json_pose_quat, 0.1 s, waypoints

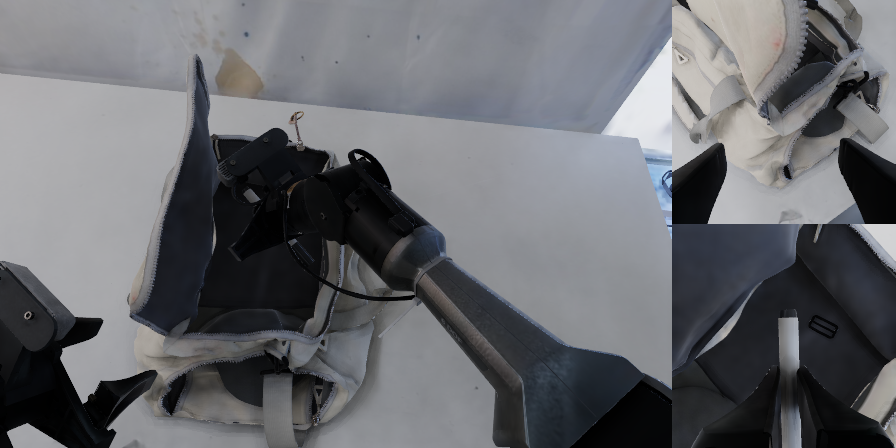R 382 105 169, 36 51 -78, 82 -57 0, 12. L 162 203 220, 54 -29 -79, -49 -87 -2, 79. Camera 83 -32 640, 53 8 -84, 15 -99 0
{"right": {"position": [0.382, 0.105, 0.169], "rotation": [0.155, -0.837, -0.436, -0.293], "gripper": 0.012}, "left": {"position": [0.162, 0.203, 0.220], "rotation": [0.074, 0.913, -0.245, 0.318], "gripper": 0.079}}

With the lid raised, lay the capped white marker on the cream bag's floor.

{"right": {"position": [0.398, 0.104, 0.134], "rotation": [0.125, -0.855, -0.438, -0.249], "gripper": 0.000}, "left": {"position": [0.163, 0.204, 0.220], "rotation": [0.073, 0.911, -0.246, 0.322]}}
